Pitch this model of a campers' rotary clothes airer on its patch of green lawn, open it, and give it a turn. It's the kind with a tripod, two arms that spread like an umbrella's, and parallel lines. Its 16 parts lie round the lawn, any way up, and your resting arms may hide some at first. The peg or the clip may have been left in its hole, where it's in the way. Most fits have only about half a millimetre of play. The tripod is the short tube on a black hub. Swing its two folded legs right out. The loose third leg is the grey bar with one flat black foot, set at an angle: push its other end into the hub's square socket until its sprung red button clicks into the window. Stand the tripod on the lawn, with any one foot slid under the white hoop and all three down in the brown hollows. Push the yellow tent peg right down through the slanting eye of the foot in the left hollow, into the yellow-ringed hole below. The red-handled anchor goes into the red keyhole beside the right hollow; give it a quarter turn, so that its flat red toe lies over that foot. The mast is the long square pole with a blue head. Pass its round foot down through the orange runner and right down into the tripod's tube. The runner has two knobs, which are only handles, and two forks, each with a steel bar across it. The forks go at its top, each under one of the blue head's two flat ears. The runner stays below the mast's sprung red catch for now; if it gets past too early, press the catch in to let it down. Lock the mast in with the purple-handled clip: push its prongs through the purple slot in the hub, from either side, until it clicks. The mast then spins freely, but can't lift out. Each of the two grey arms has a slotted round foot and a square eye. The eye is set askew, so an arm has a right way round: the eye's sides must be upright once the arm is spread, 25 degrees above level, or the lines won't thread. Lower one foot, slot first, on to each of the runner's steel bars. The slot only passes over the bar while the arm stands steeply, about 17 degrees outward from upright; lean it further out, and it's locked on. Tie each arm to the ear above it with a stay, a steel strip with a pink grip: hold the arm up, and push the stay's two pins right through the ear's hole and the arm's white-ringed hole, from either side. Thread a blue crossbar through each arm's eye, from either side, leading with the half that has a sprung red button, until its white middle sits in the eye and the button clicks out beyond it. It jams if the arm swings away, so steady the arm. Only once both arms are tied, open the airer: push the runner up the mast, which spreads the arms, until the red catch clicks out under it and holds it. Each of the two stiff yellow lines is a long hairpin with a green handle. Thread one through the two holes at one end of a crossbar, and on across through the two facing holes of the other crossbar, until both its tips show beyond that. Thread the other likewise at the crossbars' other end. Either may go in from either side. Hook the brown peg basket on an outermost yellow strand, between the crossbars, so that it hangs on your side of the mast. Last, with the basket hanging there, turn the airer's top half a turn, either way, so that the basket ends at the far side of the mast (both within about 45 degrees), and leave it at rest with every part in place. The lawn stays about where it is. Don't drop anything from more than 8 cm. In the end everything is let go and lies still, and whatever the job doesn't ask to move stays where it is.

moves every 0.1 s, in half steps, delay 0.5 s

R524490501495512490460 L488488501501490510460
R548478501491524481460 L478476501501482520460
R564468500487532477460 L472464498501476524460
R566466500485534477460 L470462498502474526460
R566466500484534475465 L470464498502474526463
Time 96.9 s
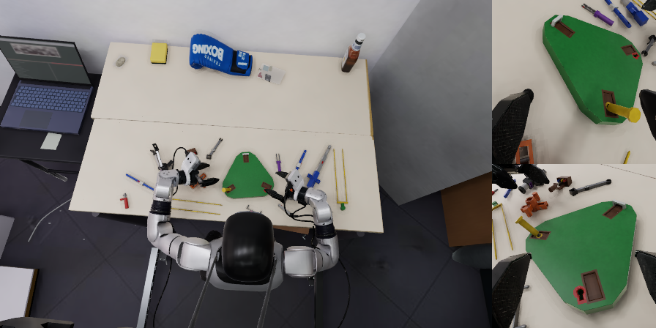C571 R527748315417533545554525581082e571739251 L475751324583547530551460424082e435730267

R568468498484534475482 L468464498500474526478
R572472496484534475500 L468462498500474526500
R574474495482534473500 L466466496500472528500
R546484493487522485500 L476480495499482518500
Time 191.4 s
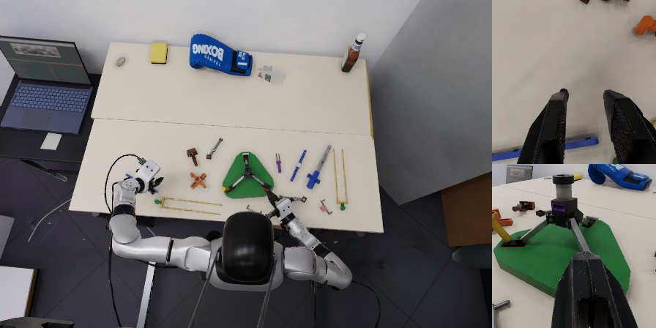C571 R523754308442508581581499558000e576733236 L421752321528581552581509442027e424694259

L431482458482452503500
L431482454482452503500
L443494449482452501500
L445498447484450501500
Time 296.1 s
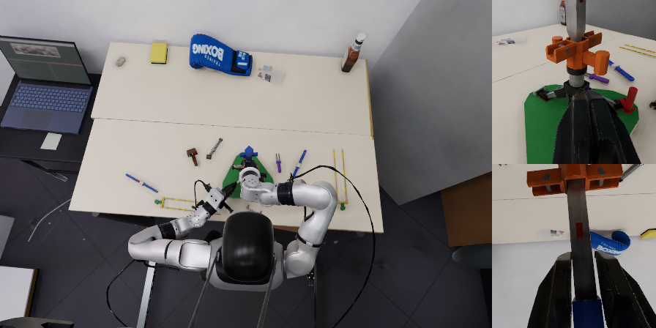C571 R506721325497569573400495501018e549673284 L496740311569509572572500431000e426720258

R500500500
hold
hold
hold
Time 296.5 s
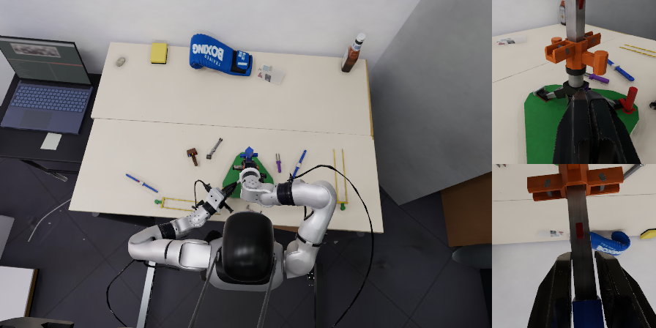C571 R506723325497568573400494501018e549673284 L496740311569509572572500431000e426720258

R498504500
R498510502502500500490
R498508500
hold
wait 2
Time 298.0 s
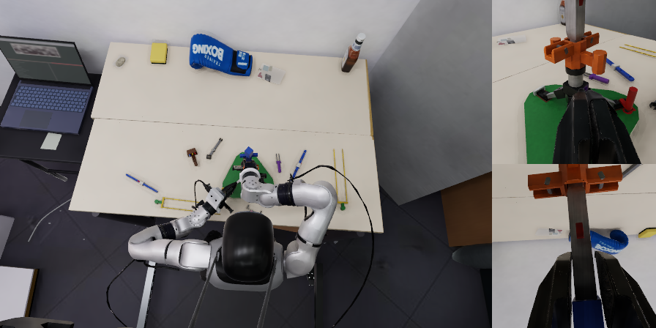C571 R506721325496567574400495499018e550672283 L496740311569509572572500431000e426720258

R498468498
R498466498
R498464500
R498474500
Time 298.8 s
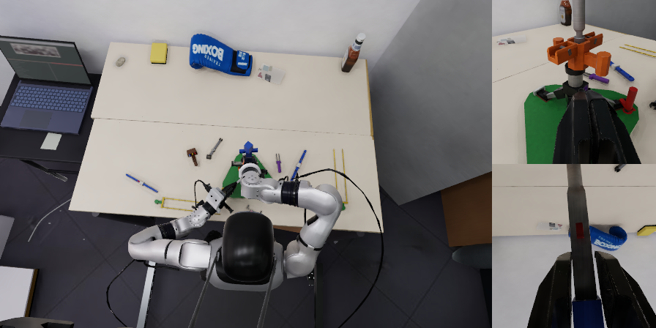C571 R506711325497569572400497499018e551668280 L496740311569509572572500431000e426720258

R498492500
R498494500
R498494500
R498494500
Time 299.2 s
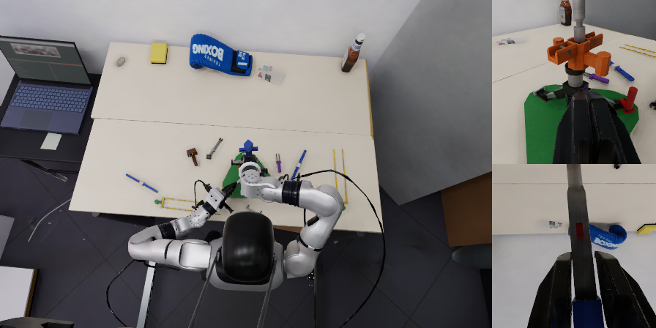C571 R506710325497569572400497499018e551668279 L496740311569509572572500431000e426720258

R498494500
R498494500
R498494500
R498494500
R500494500
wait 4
R500496502502502502490e498500500
R500492506504504504490e500500500
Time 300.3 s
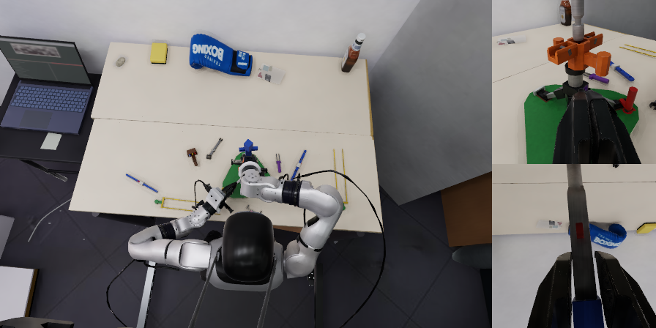C571 R505709325497569572400496500018e551668279 L496740311569509572572500431000e426720258

R500490508506504504490e500500500
R500494504e500500500
R500496504
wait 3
R500502502
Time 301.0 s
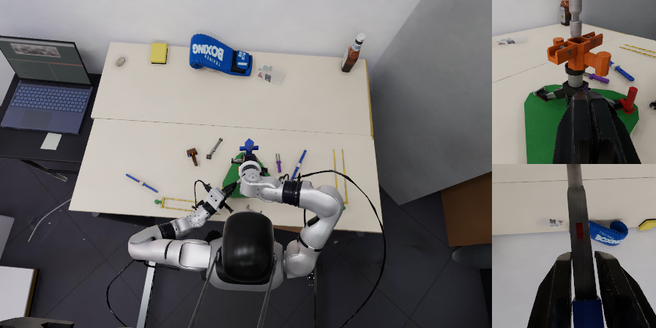C571 R506708325497568573400494502018e551668279 L496740311569509572572500431000e426720258

R502508500
R502510500
R504512500
R504512502
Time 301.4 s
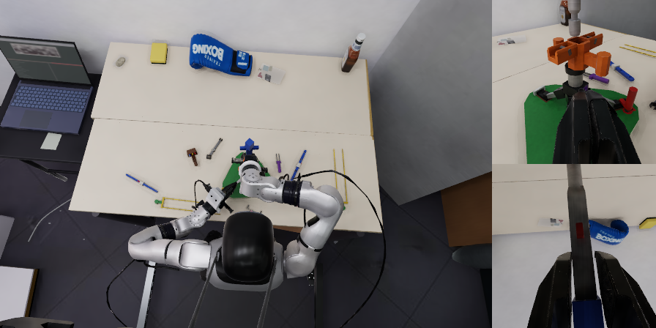C571 R506708325497568573400494502018e551668279 L496740311569509572572500431000e426720258

R504512502
R502508504
R498508502
R498506500
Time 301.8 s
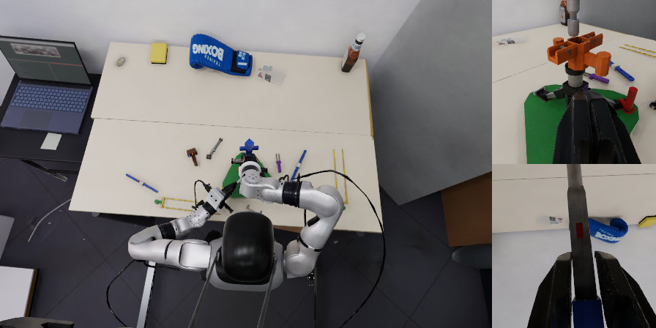C571 R506708325497567574400494502018e551668279 L496740311569509572572500431000e426720258

R498506498
R502504498
R504506496
R504506498
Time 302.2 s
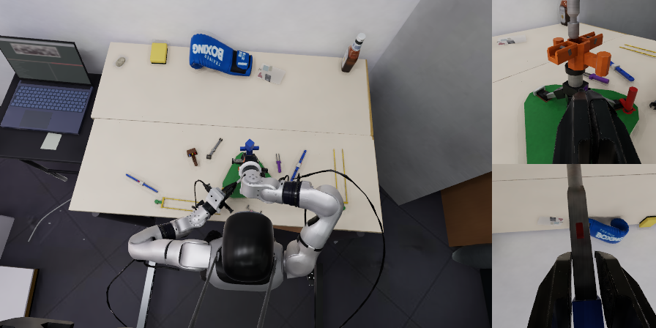C571 R506709326497567574400494501018e551668279 L496740311569509572572500431000e426720258

R506504500
R504508502
R500512502
R500512500
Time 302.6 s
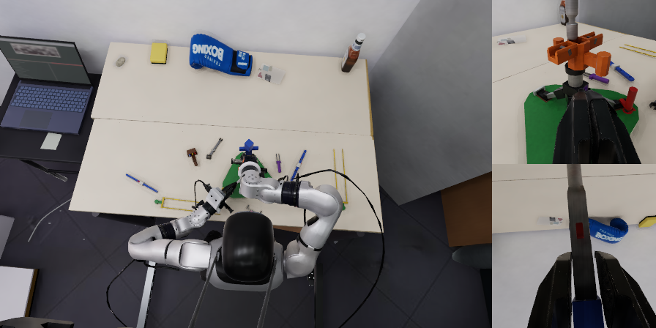C571 R505709325497567574400494501018e551668279 L496740311569509572572500431000e426720258

R500510500
R502508500
R502508500
R502508500
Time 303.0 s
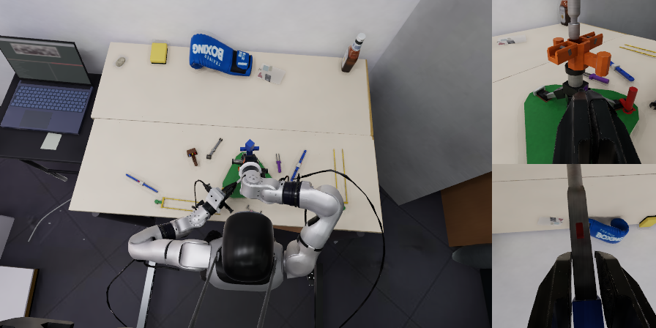C571 R506709325497567574400494502018e551668279 L496740311569509572572500431000e426720258

R502508500
R502510500
R502508500
R502508498
R500508498
R500508498
R502508498
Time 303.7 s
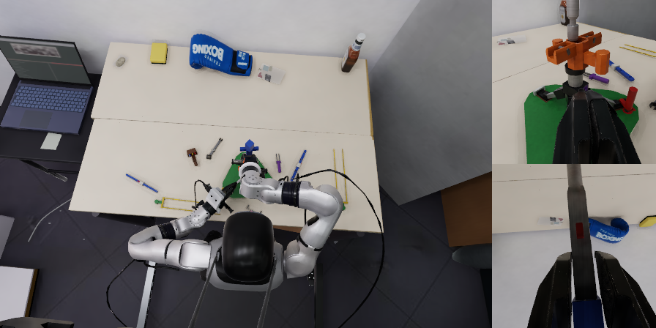C571 R506709326497567575400494502018e551668279 L496740311569509572572500431000e426720258

R502508498
R502510496
R502514496
R504516494
R504518494
R504518494
R502518494494498496490
R502518494494498496490
R502518494494498496490
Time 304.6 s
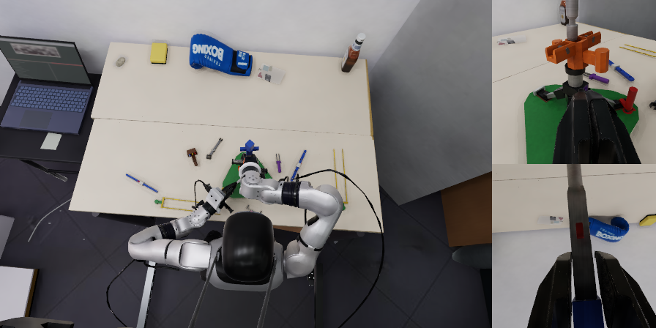C571 R506709326497566575400493502018e551668279 L496740311569509572572500431000e426720258

R502516494494498496490
R502518494494498496490
R502518494494498496490
R502516494494498496490
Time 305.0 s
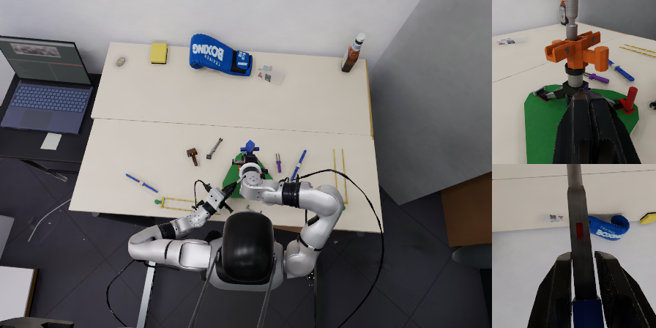C571 R506709325497565576400493502018e551668279 L496740311569509572572500431000e426720258

R502518494494498496490
R502518494494498496490
R502516494494498496490
R502516494494498496490
R502518494494498496490
R502510496496500498490
R500502498498500498490
R500496500496498496490
R500488500492498497490
R500488500494500498490
R498490498
R498494498
R498496498
R498496500
R498496498
R498496498
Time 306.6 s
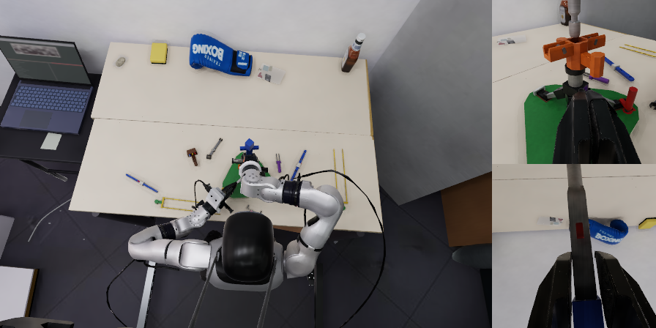C571 R506708326497567574400495501018e551668279 L496740311569509572572500431000e426720258

R498496498
R498496498
R498496498
R498496498
R498496498
R498496498
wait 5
R500498500
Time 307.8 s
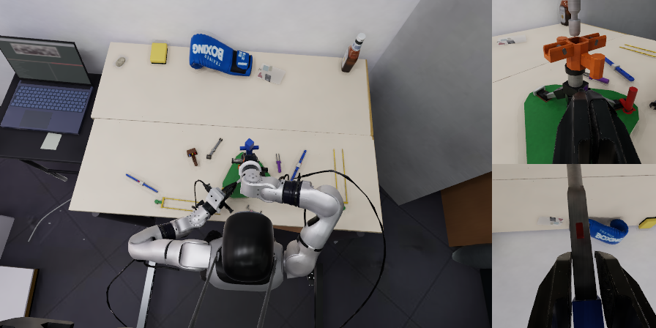C571 R506708325497568574400495501018e551668279 L496740311569509572572500431000e426720258

R498498498
hold
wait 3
R500504500
R500510500
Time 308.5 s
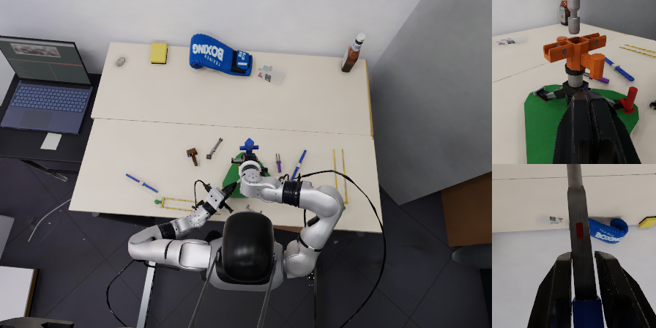C571 R506707325497567574400494501018e551668279 L496740311569509572572500431000e426720258

R502512500
R504514498
R506512502
R504510504
R502508506
R500506504
R500506502
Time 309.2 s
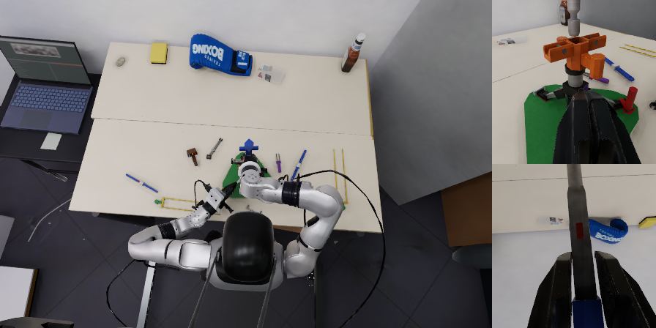C571 R505708325497568574400494502018e551668279 L496740311569509572572500431000e426720258

R500504500
R502504500
R504504498
R506504500
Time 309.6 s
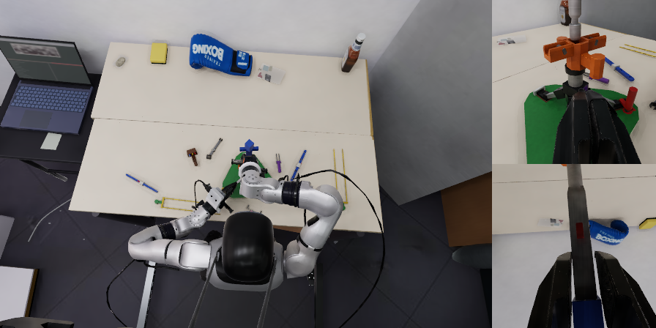C571 R505709325497568573400494501018e551668279 L496740311569509572572500431000e426720258

R508504502
R504506504
R502510504
R502510504
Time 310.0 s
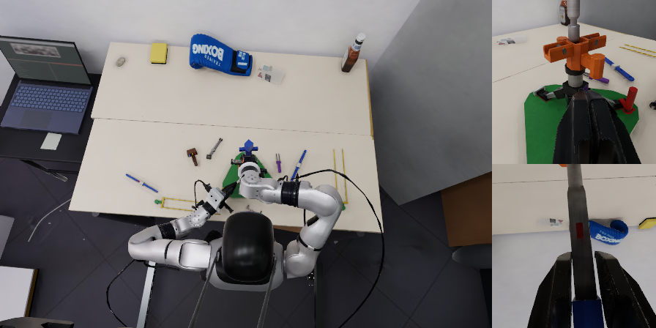C571 R505709325497568573400494502018e551668279 L496740311569509572572500431000e426720258

R502508502
R502506502
R502506502
R502506502
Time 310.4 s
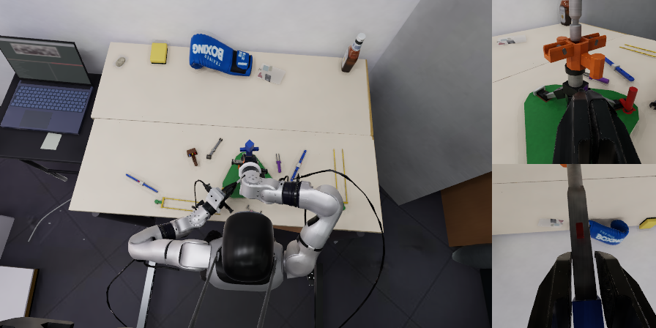C571 R506710325497568573400494502018e551668279 L496740311569509572572500431000e426720258

R502506502
R502506502
R502506502
R502504500
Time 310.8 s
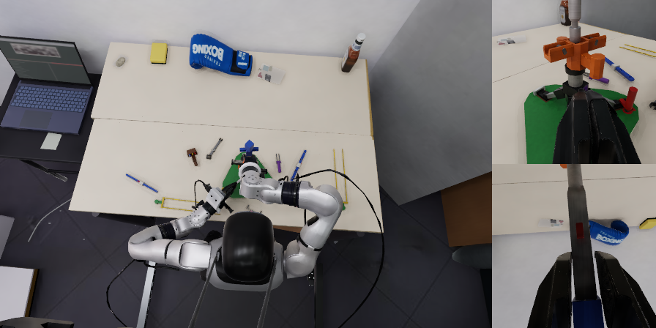C571 R506710325497568574400494502018e551668279 L496740311569509572572500431000e426720258

hold
hold
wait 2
R500510502
R500520504498500500490
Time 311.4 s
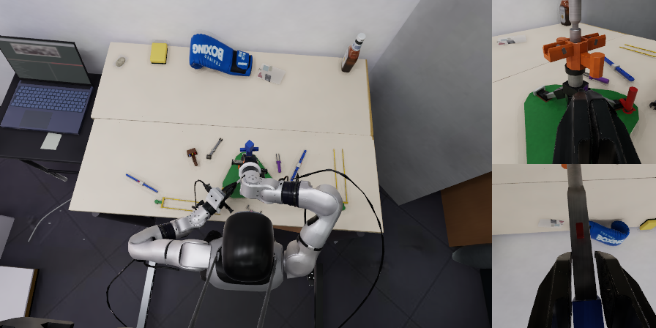C571 R506710325498568573400495502018e551668279 L496740311569509572572500431000e426720258

R500530502
R498532500
R498534500
R500532500
R500532500
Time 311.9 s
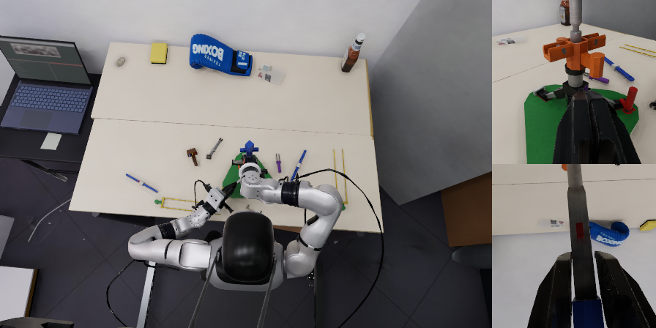C571 R506712325498568573400495502018e551669280 L496740311569509572572500431000e426720258

R500536498
R500534500
R500532500
R500522498
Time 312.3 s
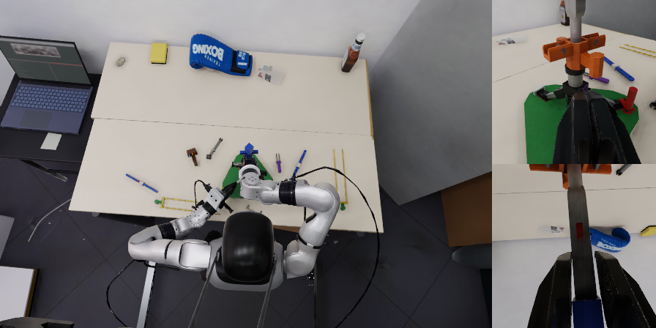C571 R506718326498568573400494502018e550671282 L496740311569509572572500431000e426720258

R500518498
R500516498
R500518498502498500490
R500518498
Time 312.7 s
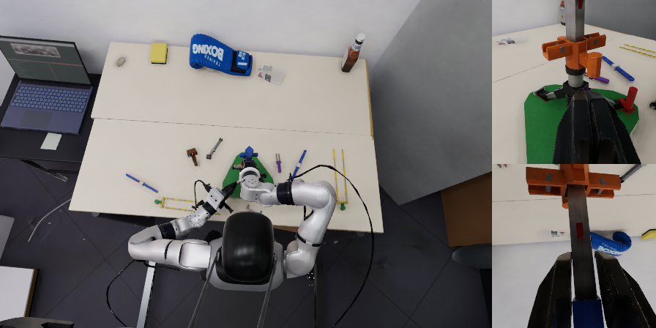C571 R506724326498568573400494502018e549674285 L496740311569509572572500431000e426720258

R500518498
R500516500
R500512500
R500506498
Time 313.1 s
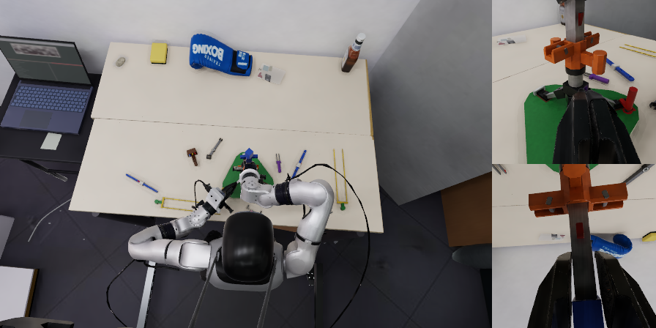C571 R506727325497568573400494502018e548676286 L496740311569509572572500431000e426720258

hold
hold
hold
hold
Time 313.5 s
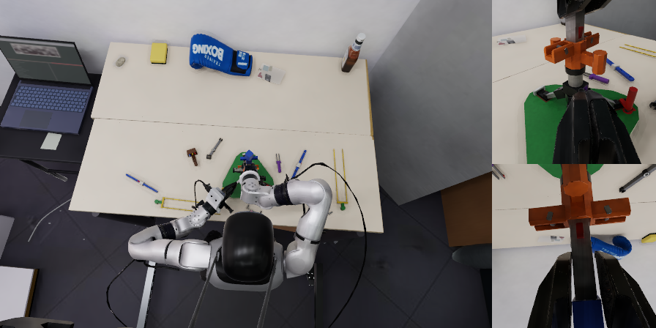C571 R506730325497568573400494501018e548677287 L496740311569509572572500431000e426720258

R500502498500500500514
R500502498500500500510
R500502498498500500507
hold
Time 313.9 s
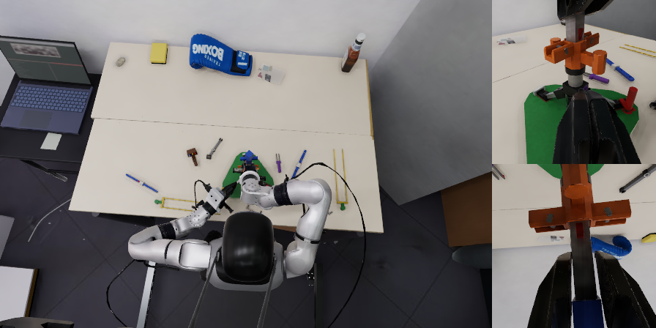C571 R506730325497567574400494501018e547677287 L496740311569509572572500431000e426720258

hold
hold
R501482480
R504466462
R502472466
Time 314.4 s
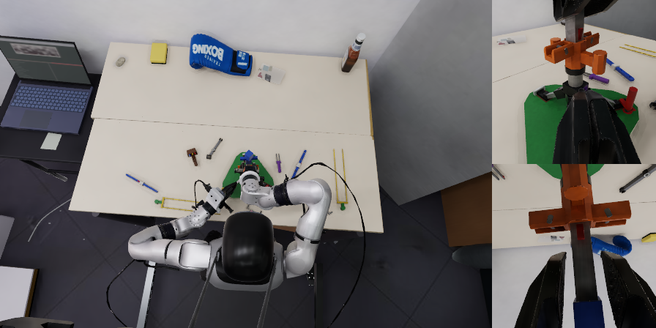C571 R506730325497567574400494501027e547677287 L496740311569509572572500431000e426720258

R499488480
R500498494
hold
hold
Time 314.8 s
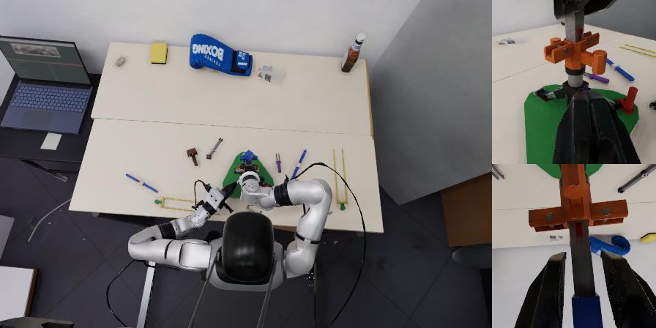C571 R506727323496567574400494501027e548676286 L496740311569509572572500431000e426720258

hold
hold
R514494473492500498500
R527490446484498497500
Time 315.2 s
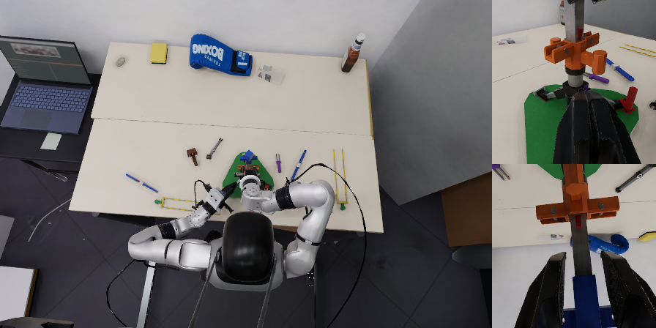C571 R506726321496568573400494501027e550674284 L496740311569509572572500431000e426720258

R528490438482496497500
R539516450472492494500
R552538463464492494500
R545538475470494494500
R541546489470492494500
R548554505468492494500
R551554513468494494500
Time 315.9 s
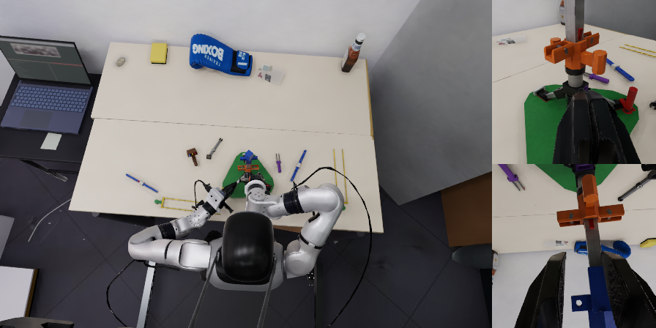C571 R512724313497574567400495501027e556673281 L496740311569509572572500431000e426720258

R547554521472492494500
R548554533474494494500
R554558539472496494500
R538538528480496495500
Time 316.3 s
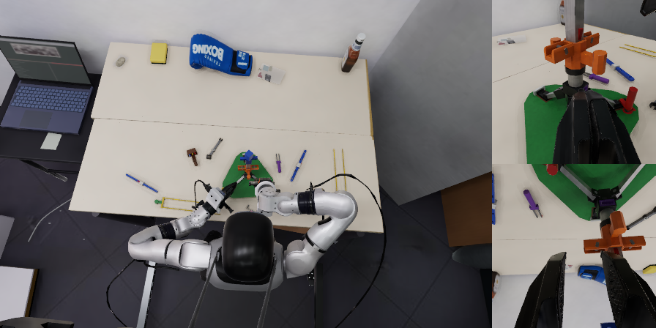C571 R520731311496586551400496499027e564675278 L496740311569509572572500431000e426720258

R534538532484496497500
R533542542484496497500
R539550550482498497500
R533534540488498497500
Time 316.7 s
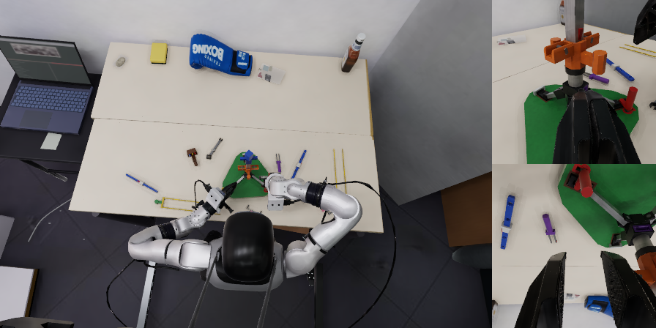C571 R528740315497594535400498496027e567680279 L496740311569509572572500431000e426720258

R526532530492500497500
R519532523494500498500
R515534521494500498500
R515526519
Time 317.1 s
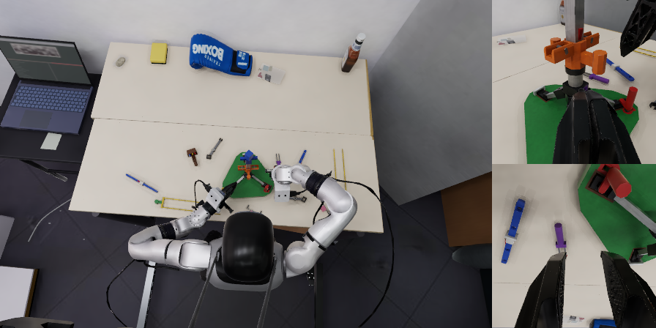C571 R533748322497597524400499494027e565684282 L496740311569509572572500431000e426720258

R513520515
R511516511498500498500
R509516509
R509516509
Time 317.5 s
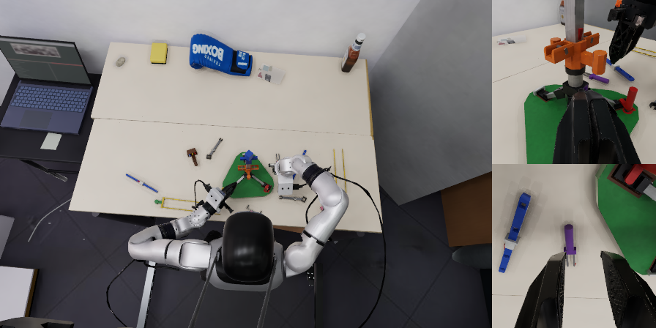C571 R536754326498598520400499494027e562688286 L496740311569509572572500431000e426720258

R511516509496500498500
R511514509
R510510505
R508504502
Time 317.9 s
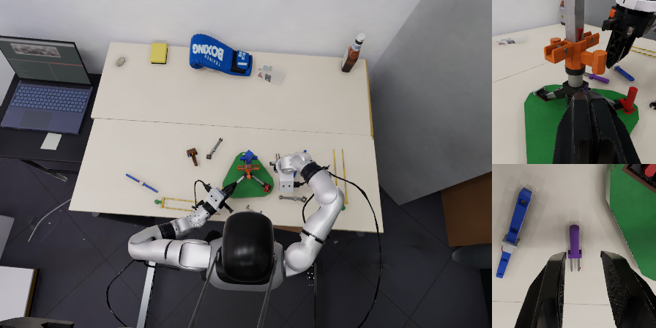C571 R537757328498598519400499493027e560691288 L496740311569509572572500431000e426720258

R504502500
R504502500
R504502500
R504502500
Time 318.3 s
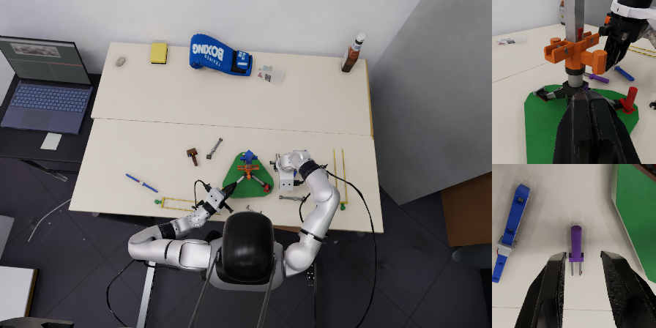C571 R538759330498598518400499493027e558692289 L496740311569509572572500431000e426720258

R504502498
R504502498
R504502498
R504502498
hold
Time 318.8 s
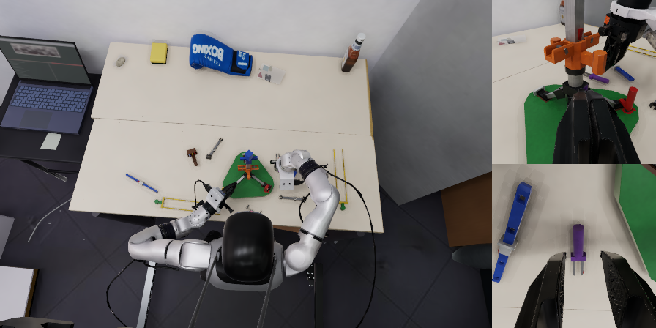C571 R538760330498599517400500493027e558693290 L496740311569509572572500431000e426720258

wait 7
R500528504
R502552508
R503546512
R503530516
R501526514
R503518512502500498473
R503506510502500498473
R502500506502500498487
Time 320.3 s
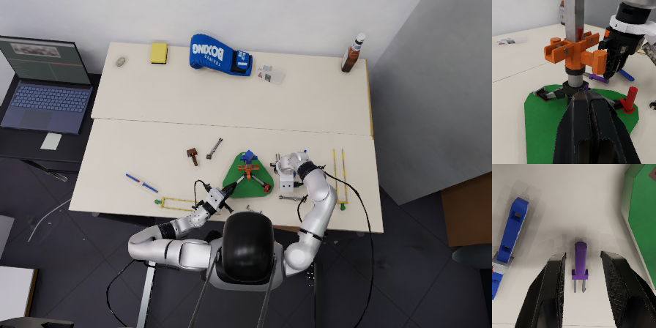C571 R539767329498599515400499493027e557697291 L496740311569509572572500431000e426720258

R502500504502500498490
R502500502502500498490
R500500500500500500490
R500484500
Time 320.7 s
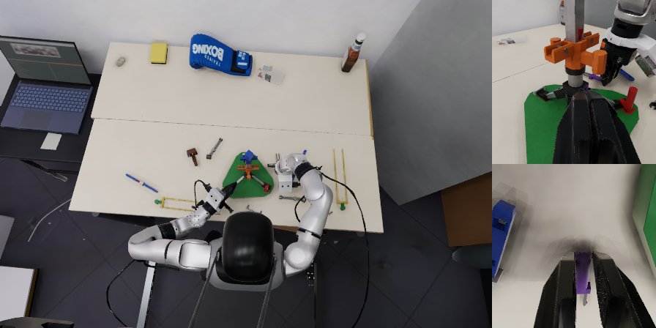C571 R538770331498599516400499493010e556700292 L496740311569509572572500431000e426720258

R500468502
R498454502
R492450500
R492466500
R492484500
